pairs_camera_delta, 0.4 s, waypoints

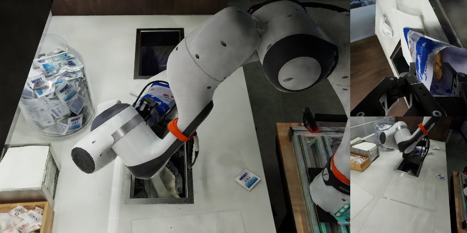R -73 -20 1104, 38 -35 86, -41 77 49, 44. Camera 901, 0 -64 -77

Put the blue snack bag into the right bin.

position x=+0 y=-3 z=+1 rotation rx=+0.4 ry=-1.0 rz=+0.0 grip=+1
